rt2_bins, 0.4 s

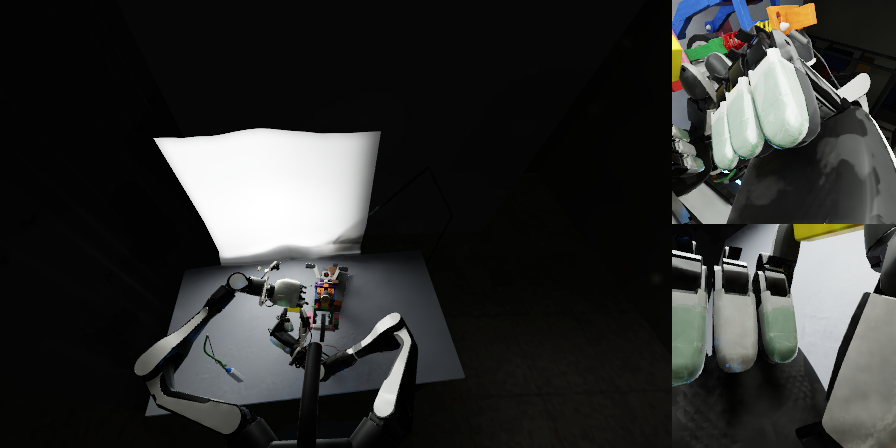R 351 104 176, 89 -18 -41, -13 -98 15, 48, tips 43 106 67, 48 35 76, 19 76 -1, 32 72 -13, 47 73 -29. L 381 105 230, 9 -9 -99, -16 -98 7, 57, tips 11 -112 68, 18 -33 76, 9 -76 -4, 27 -74 -14, 44 -77 -30. Camera -43 -41 1200, 63 -2 -78, -2 -100 1

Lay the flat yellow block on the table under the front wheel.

0 99 129 113 130 146 142 255 128 128 128 128 128 128 128 128 128 128 128 128 128 128 128 117 136 132 104 147 148 102 128 128 128 128 128 128 128 128 128 128 128 128 128 128 128
